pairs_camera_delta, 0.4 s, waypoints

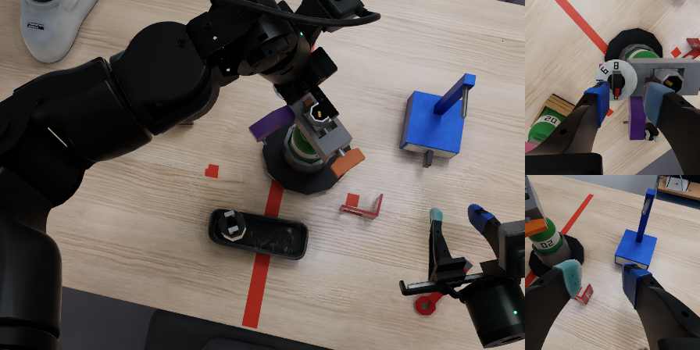R 218 45 614, -14 -76 63, 99 -14 4, 35. L 40 -123 625, 22 3 97, 58 80 -16, 23. Camera 821, 0 -19 -98

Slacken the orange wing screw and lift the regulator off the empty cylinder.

R: position x=-1 y=+1 z=+1 rotation rx=+0.1 ry=+0.1 rz=-0.1 grip=+1 | L: position x=-1 y=-1 z=+0 rotation rx=+0.3 ry=-0.3 rz=-0.3 grip=+2
